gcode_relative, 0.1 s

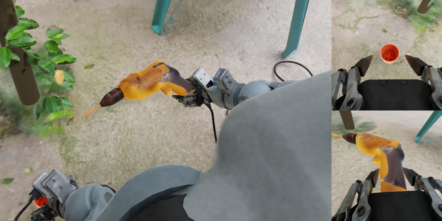R 612 -75 23, 73 40 -56, 54 -83 11, 68. L 390 384 80, 54 35 -77, 53 -85 -1, 90. Camera -85 257 1084, 51 -21 -84, -38 -93 0

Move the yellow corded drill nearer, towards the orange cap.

T1 G91 G1 X0.4 Y1.5 Z7.4 A1.4 B-0.3 C0.0 S27.1
T2 G91 G1 X-6.0 Y-2.9 Z11.9 A0.1 B0.2 C0.0 S89.8
